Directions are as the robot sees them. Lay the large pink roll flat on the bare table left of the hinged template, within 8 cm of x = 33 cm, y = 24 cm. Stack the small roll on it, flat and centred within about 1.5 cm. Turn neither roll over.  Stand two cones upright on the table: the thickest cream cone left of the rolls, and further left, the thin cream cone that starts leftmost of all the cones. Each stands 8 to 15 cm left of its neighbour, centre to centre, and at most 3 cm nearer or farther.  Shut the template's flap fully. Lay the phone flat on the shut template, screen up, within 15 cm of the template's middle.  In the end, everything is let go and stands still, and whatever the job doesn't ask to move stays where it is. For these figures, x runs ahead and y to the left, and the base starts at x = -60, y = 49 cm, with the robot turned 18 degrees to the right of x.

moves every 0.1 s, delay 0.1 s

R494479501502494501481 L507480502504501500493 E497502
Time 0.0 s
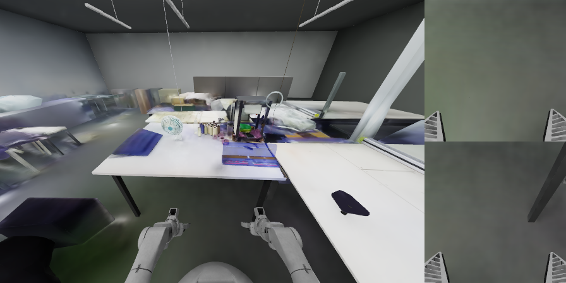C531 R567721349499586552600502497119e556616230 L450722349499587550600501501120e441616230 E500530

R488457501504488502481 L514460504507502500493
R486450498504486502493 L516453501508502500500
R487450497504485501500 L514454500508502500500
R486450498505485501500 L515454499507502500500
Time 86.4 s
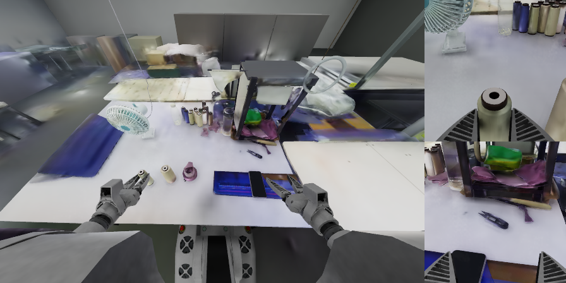C549 R581643314488549586599502513099e562564167 L412646318500550587600501499036e428563170 E500548

L499498500
L499498500
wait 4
L499504500e499502501
L499512500e500506504
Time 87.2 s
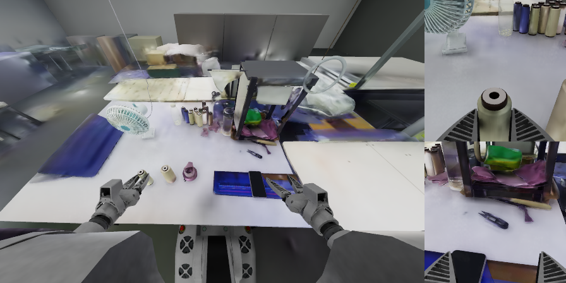C549 R581643314488549586599502513099e562564167 L411647318499549587600501500036e428564170 E500548

L501514501e500508504
L501507502e500505503
L501501502
hold
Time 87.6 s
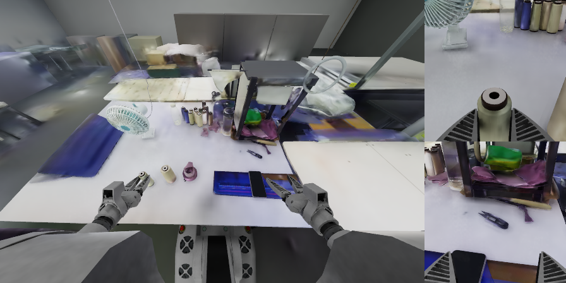C549 R581643314488549586599502513099e562564167 L411650318499549587600501500036e428565171 E500548

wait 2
L501500501500501501521
L501500501500501500521
L500500500500500500519
hold
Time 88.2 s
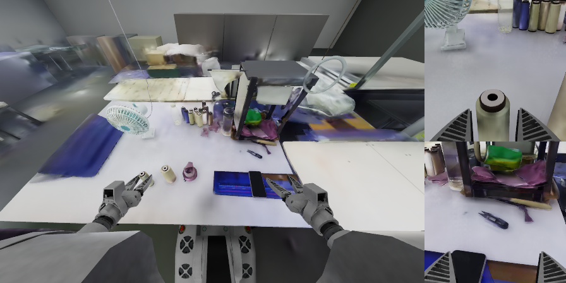C549 R581643314488549586599502513099e562564167 L412650318500549587600502499055e428565171 E500548

hold
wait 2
L500483498
L500466497
L500464488
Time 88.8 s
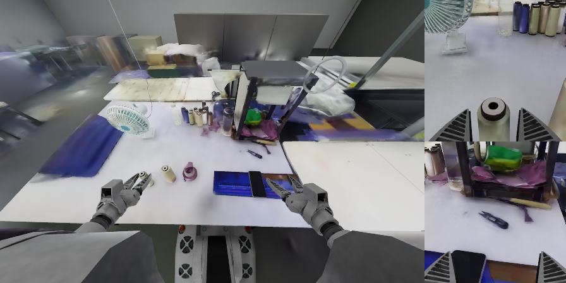C549 R581643314488549586599502513099e562564167 L412642319499548587600502499055e429561168 E500548

L501468480
L502473472
L502475468
L501485479
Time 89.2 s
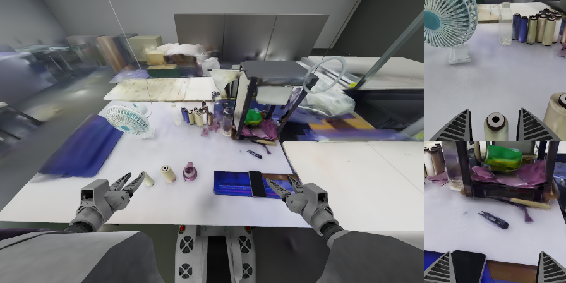C549 R581643314488549586599502513099e562564167 L411630309499549587600502499055e432550163 E500548

L501496492
L502499499
hold
hold
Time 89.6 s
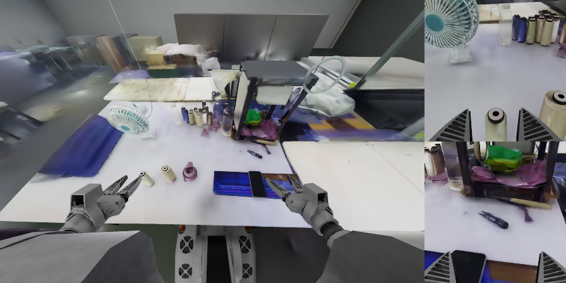C549 R581643314488549586599502513099e562564167 L411629307499549587600502500055e434545161 E500548

hold
hold
hold
hold
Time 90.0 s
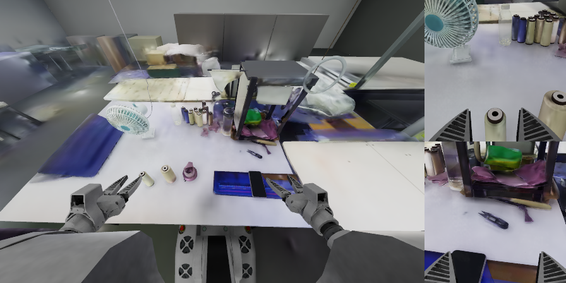C549 R581643314488549586599502513099e562564167 L412629307499549587600502500055e434544161 E500548

hold
hold
hold
hold
